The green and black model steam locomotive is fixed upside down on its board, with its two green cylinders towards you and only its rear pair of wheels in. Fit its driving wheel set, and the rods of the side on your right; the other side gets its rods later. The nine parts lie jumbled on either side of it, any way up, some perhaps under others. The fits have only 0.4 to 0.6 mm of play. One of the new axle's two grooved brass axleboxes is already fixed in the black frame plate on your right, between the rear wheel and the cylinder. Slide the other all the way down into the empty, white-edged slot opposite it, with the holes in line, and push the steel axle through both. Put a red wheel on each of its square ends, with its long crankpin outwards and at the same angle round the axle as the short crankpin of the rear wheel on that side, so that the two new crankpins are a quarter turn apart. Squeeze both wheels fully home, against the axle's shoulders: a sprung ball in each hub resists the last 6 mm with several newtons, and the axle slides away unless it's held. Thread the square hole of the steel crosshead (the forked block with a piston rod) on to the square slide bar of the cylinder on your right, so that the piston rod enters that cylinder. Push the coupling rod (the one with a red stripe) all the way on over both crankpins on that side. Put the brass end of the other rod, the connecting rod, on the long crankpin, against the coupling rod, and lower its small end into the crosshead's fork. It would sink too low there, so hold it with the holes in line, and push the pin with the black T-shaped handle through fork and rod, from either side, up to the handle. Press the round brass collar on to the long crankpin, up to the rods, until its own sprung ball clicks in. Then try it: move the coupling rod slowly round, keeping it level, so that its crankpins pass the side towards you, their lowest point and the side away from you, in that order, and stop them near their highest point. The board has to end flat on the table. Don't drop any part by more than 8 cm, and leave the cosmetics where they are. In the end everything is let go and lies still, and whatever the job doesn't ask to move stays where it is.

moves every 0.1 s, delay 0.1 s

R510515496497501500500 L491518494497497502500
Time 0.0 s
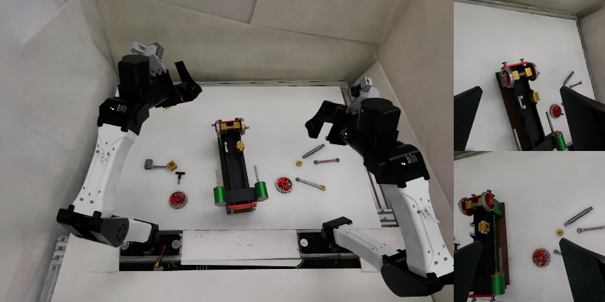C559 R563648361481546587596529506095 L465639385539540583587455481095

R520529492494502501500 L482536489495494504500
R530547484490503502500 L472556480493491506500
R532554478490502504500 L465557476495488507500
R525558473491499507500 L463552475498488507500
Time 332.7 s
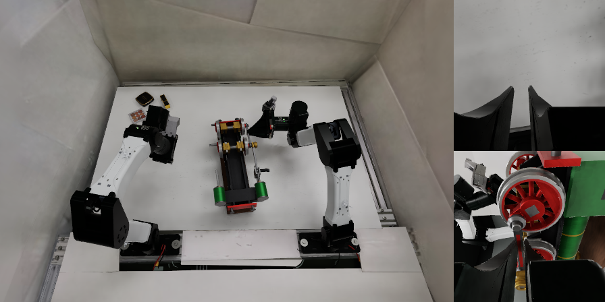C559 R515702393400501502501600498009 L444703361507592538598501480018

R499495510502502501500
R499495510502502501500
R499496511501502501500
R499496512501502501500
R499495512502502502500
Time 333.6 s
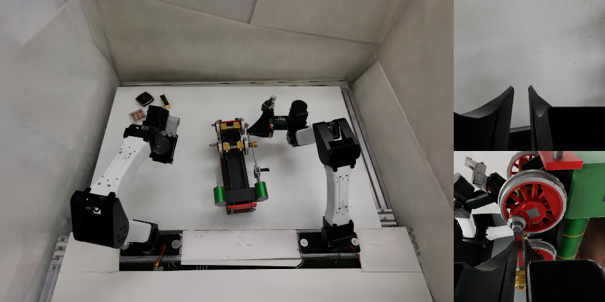C559 R515702393400501500501600499009 L444703361507592538598501480018

R499498517501504501500
R500498516501504501500
R500498516501505501500
R500498516501506501500
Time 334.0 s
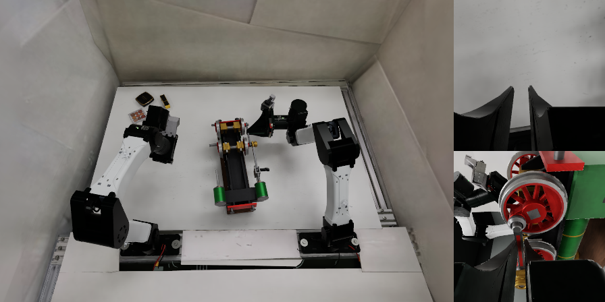C559 R515702393400501499501600499009 L444703361507592538598501480018

R500498516500506501500
R500498516500506501500
R500498515500505501500
R500498514500506501500
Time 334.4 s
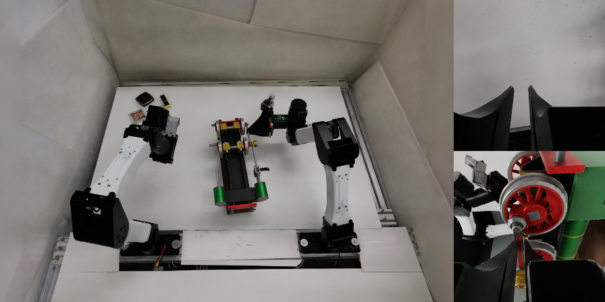C559 R515701394400501498501600499009 L444703361507592538598501480018

R500499513500506501500
R500499512501506501500
R500499512501506501500
R500499511501506501500
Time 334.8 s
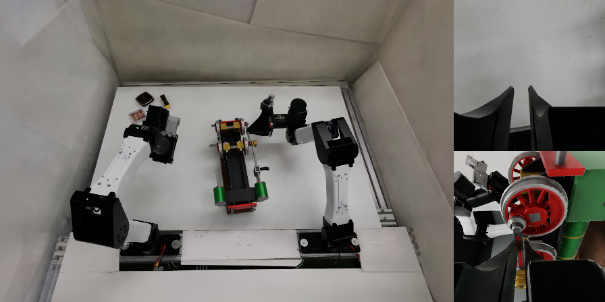C559 R515701394400500498500600499009 L444703361507592538598501480018

R501499511500506500500
R501499510500506500500
R501499510500506500500
R501499510500505500500
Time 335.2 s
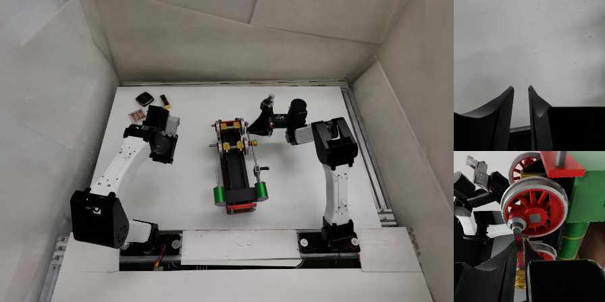C559 R515701394400500498500600499009 L444703361507592538598501480018

R500499510500505500500
R501499509500505500500
R501499509500505500500
R501499509500505500500
R501501506500504500500
R501502503500502500500
R501502503
R501503501500501500500
R501505498500499499500
R501505498
R501505498
R501505498
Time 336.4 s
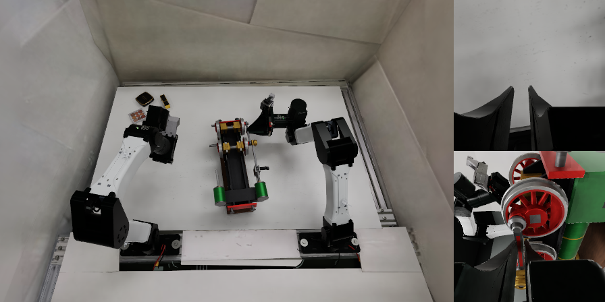C559 R515701395400500498500600500009 L444703361507592538598501480018

R501505498
R501505498
R501505498
R501505498
R501504497
R501504497
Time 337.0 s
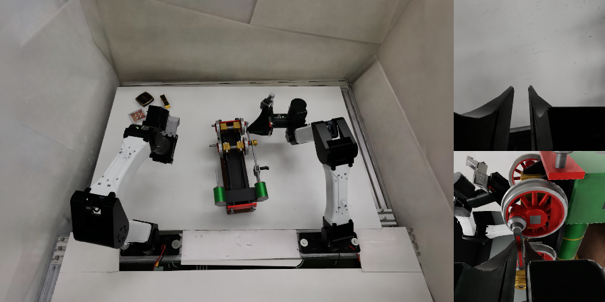C559 R514701395400500498500600500009 L444703361507592538598501480018

R501505497
R504506498
R506507498
R506508498
R506507498
R506507498
R506507498
R506507498
R506507498
R506507498
R505507498
R504507497
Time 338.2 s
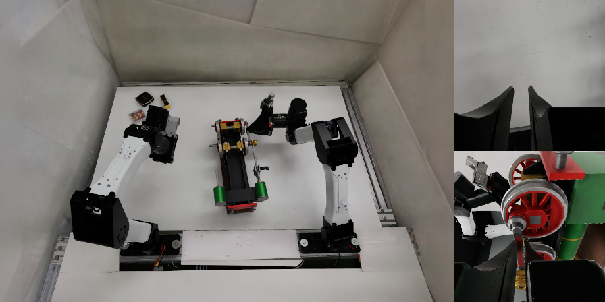C559 R515701395400500498500600501009 L444703361507592538598501480018

R504507497
R504507497
R504506497
R503506498
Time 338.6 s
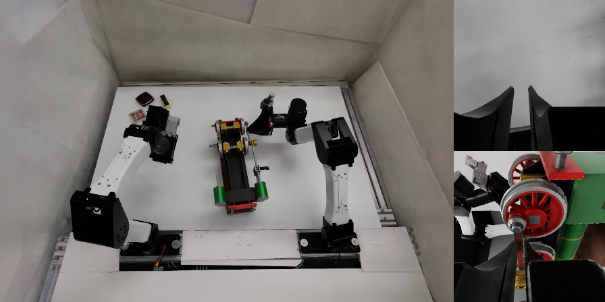C559 R515702395400500498500600501009 L444703361507592538598501480018

R503506498
R502506498
R502505498
R502505498
R501505498
R501503498498500500517
R501501498498500500517
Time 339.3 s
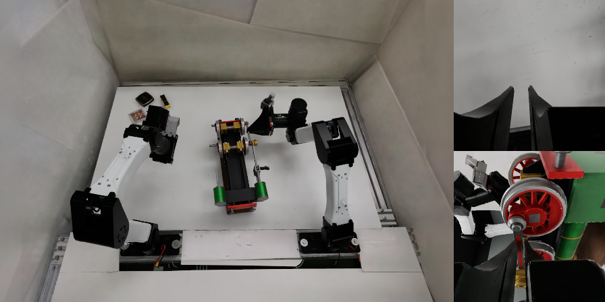C559 R515702395400500498500600501010 L444703361507592538598501480018

R501501498498500500514
R498501498
R497501497
R497500497
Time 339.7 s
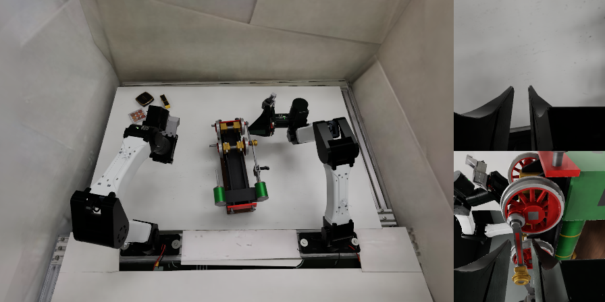C559 R516702395400500498500600501025 L444703361507592538598501480018

R497500497
R497500497
R497499498
R497498499
R498498500
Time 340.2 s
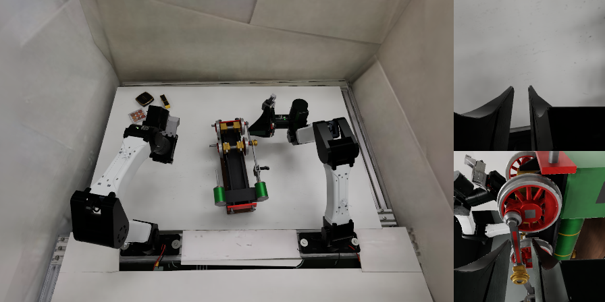C559 R516703394400501498501600500025 L444703361507592538598501480018

R498498500
R499498500
hold
hold
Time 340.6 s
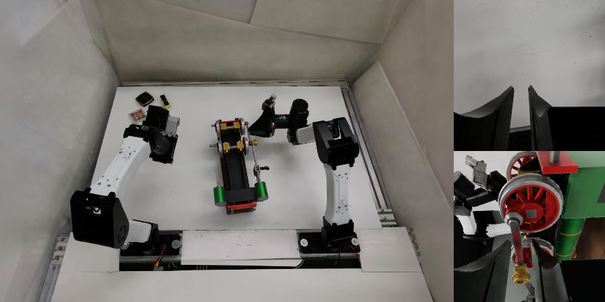C559 R516702394400500498500600499025 L444703361507592538598501480018

hold
R497498499501504500500
R496497498501508501500
R495496497501512501500
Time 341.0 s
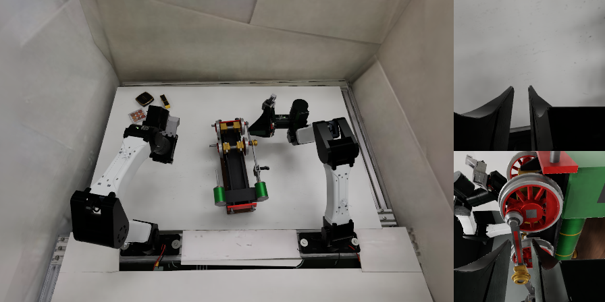C559 R516703394400500499500600498025 L444703361507592538598501480018

R495489499502514501500
R495489500503511501500
R496489501503507501500
R497489503504504501500
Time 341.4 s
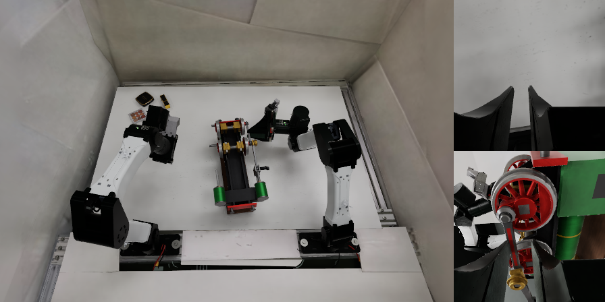C559 R515704393400501510500600496026 L444703361507592538598501480018

R499489503504503500500
R499489502503502500500
R499489502503502500500
R499490501503501500500
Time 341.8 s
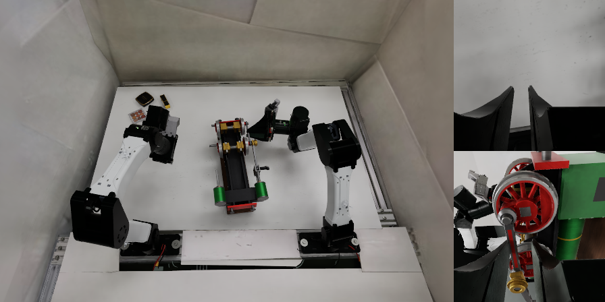C559 R515703393401500512500600498026 L444703361507592538598501480018

R499493501
hold
R500502500
R500502500
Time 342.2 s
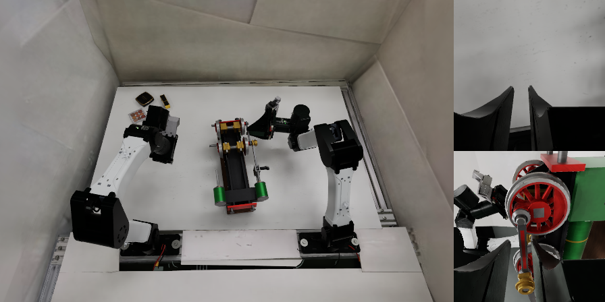C559 R515700393401500512500600500026 L444703361507592538598501480018

hold
hold
hold
hold
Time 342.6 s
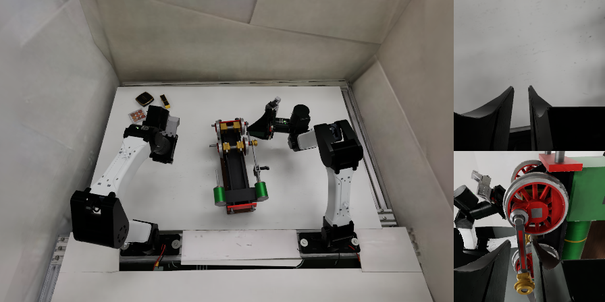C559 R515701393401500512500600499026 L444703361507592538598501480018

R500500500500500500495
R500500500500500500495
R500500500500500500495
R500500500500500500495
R500500500500500500495
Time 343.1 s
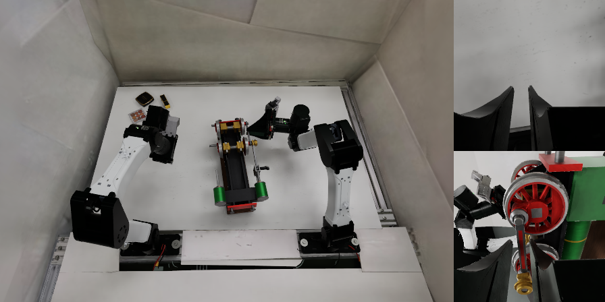C559 R515701393401500512500600499020 L444703361507592538598501480018

R500501500500500500495
R500500500500500500495
R500500500500500500495
R500500500500500500495
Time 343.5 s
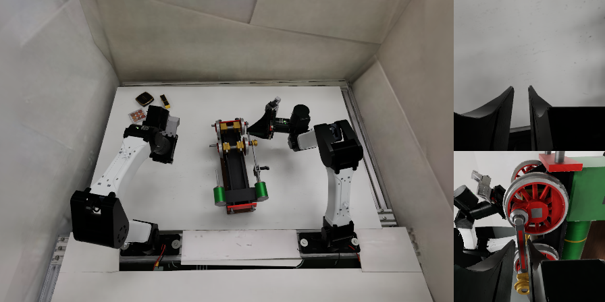C559 R515701393401500512500600499013 L444703361507592538598501480018

R500500500500500501495
R500500500501500501495
R500499500501500501495
R500498500501500501495
